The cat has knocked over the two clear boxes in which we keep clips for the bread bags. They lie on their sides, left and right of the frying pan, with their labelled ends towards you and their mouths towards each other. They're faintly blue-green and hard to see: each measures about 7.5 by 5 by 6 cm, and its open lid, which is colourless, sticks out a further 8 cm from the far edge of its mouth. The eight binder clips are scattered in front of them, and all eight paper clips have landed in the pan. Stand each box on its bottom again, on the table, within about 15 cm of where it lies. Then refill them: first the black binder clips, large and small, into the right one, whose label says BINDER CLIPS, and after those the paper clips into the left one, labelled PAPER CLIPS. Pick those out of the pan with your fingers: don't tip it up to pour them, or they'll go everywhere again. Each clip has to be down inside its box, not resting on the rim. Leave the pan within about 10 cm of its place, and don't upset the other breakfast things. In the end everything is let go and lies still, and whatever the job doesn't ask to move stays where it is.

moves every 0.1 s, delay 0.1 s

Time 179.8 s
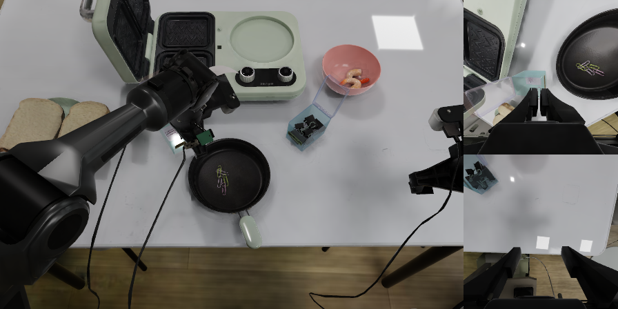C562 R589639312506597522599492510070 L475652346480595525548532418003

L481493526509493502500
L488493521507499502500
L492493519507501501500
L494500518507501501500
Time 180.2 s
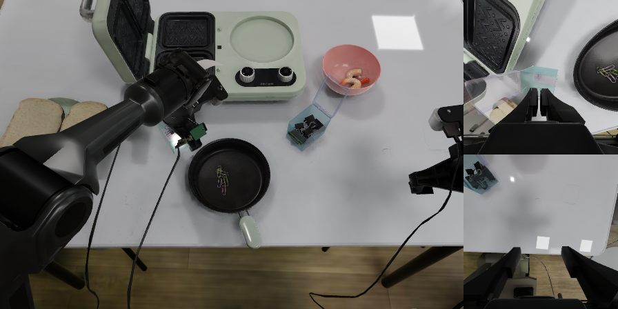C562 R589639312506597522599492510070 L471654349477594525553534422003

L493506517506501502500
L492511516506501502500
L492512514505502502500
L492507513505502502500
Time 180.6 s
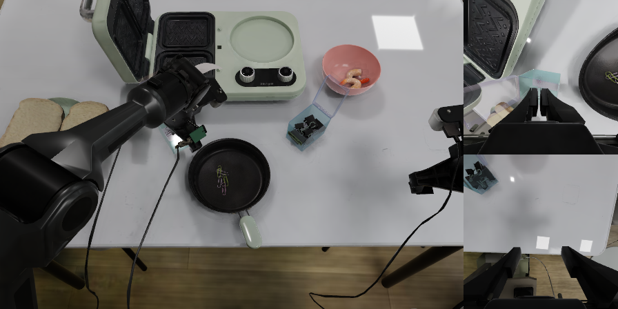C562 R589639312506597522599492510070 L471660351477594526553535423003

L493503513505502502500
L493500513505501502500
L494500513505501502500
L494500512505501502500
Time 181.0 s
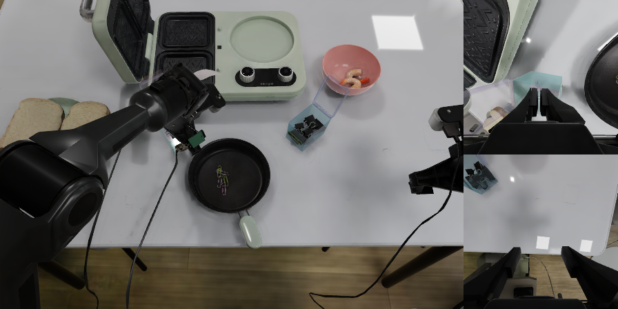C562 R589639312506597522599492510070 L470664352477594527553535423003

L494500511505501502500
L494499510504502502500
L495497508504502502500
L496496506504502502500
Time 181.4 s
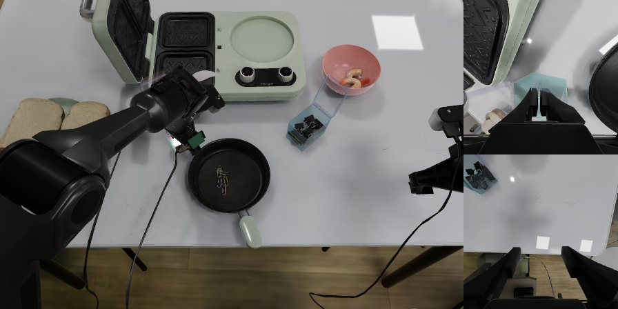C562 R589639312506597522599492510070 L470665353477593528553536423003

L496496506503502502500
L495496505503502502500
L495496505503501502500
L495496505503501502500
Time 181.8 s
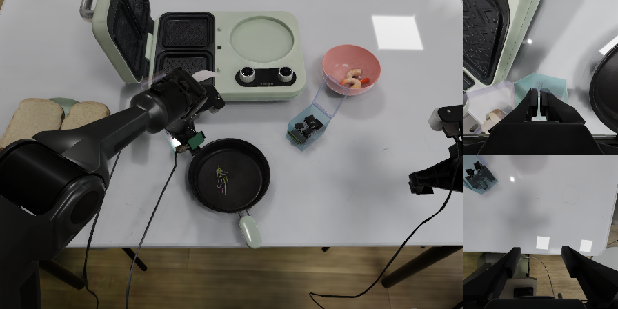C562 R589639312506597522599492510070 L470665353478593529553536424003

L495496505503501503500
L495496505502501503500
L496496505502501502500
L497496504
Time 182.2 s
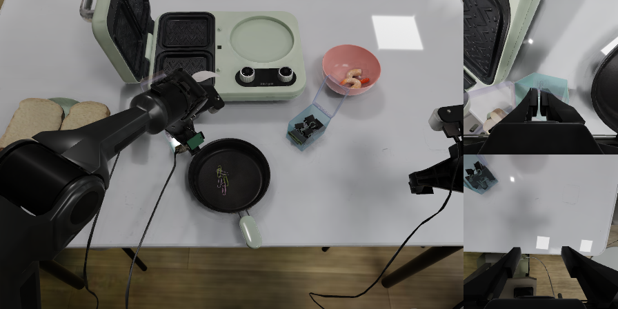C562 R589639312506597522599492510070 L469665353477593530553538424003

L498496503
L499496503
L500497503
L500497502
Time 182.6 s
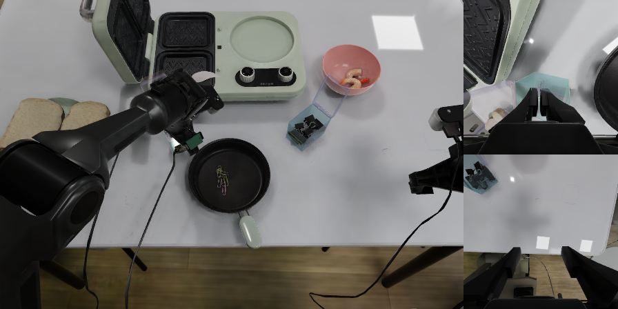C562 R589639312506597522599492510070 L468665354476592530552539424003

L500497502
L500497502
L501497502
L501498501
L501498501
L501498501
L501498501
L501498501
L501498501
L501498501
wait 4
L500500500500501500506
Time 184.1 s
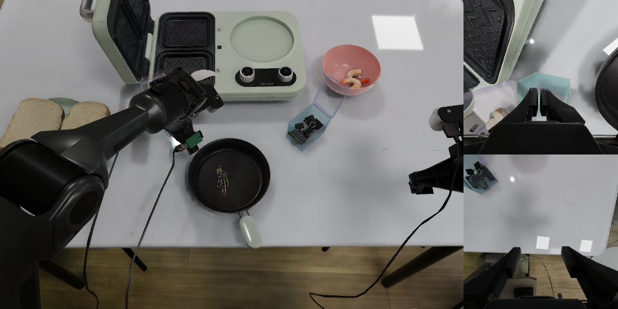C562 R589639312506597522599492510070 L469664354476592531552539424003

L500500500500500500506
hold
hold
hold
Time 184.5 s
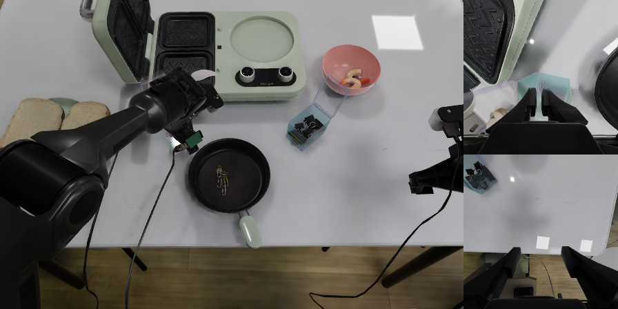C562 R589639312506597522599492510070 L469664354476592531552539424007

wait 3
L503479496501498499500
L505457492501496498500
L505453492503490493500
L505460490503485490500
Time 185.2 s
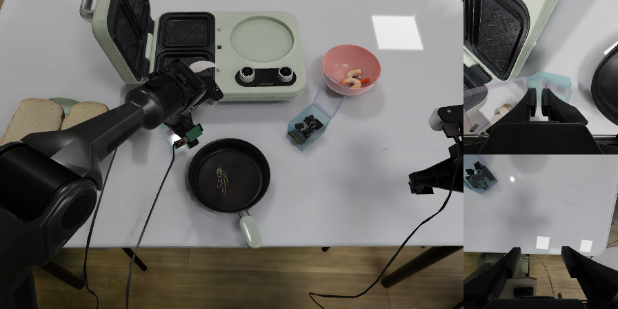C562 R589639312506597522599492510070 L469653354477591533556540427007

L508479487501482487519
L510491484500480487519
L514500479497479487509
L517506475496478487500
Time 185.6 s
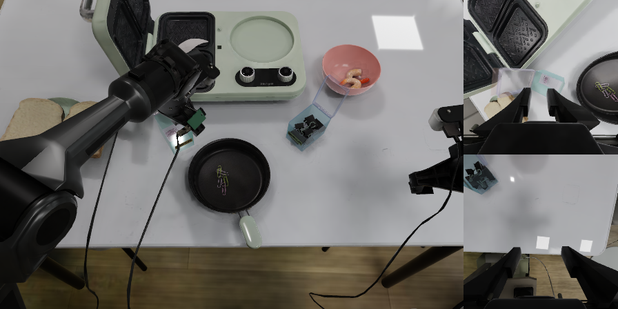C562 R589639312506597522599492510070 L472647351483593533575534443026

L520512470493479488500
L522515468492479488500
L522517466491478489500
L522518465490478490500
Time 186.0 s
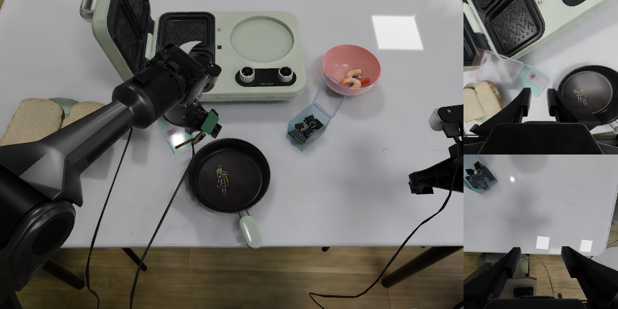C562 R589639312506597522599492510070 L478649344489596526590521462026

L522518465490478491500
L522518464489478492500
L522518463489478493500
L521518463488477493500
